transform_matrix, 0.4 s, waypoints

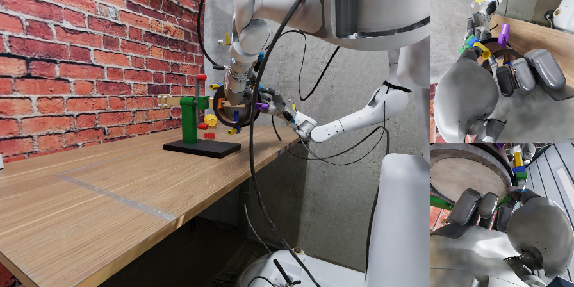R 377 -47 250, -4 97 22, -99 -1 -15, 0, tips -52 -162 220, -56 -165 222, -30 -140 134, -6 -137 139, 10 -146 127. L 367 53 247, -27 -95 -17, 54 0 -84, 16, tips -56 158 216, -55 183 217, -28 153 120, -7 157 116, 12 161 110. Camera 28 820 242, 52 -83 -22, -85 -53 0
right matrix: 0.147 -0.988 -0.042 0.377 0.228 -0.007 0.974 -0.047 -0.963 -0.152 0.224 0.250; gripper: 0.000; thumb: -0.052 -0.162 0.220; index: -0.056 -0.165 0.222; middle: -0.030 -0.140 0.134; ring: -0.006 -0.137 0.139; little: 0.010 -0.146 0.127
left matrix: -0.799 0.536 -0.272 0.367 0.323 0.002 -0.946 0.053 -0.507 -0.844 -0.175 0.247; gripper: 0.016; thumb: -0.056 0.158 0.216; index: -0.055 0.183 0.217; middle: -0.028 0.153 0.120; ring: -0.007 0.157 0.116; little: 0.012 0.161 0.110

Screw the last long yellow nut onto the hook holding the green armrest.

right matrix: 0.146 -0.988 -0.041 0.377 0.228 -0.007 0.974 -0.047 -0.963 -0.152 0.224 0.250; thumb: -0.052 -0.161 0.220
left matrix: -0.689 0.687 -0.231 0.363 0.321 0.004 -0.947 0.056 -0.650 -0.727 -0.223 0.246; gripper: 0.000
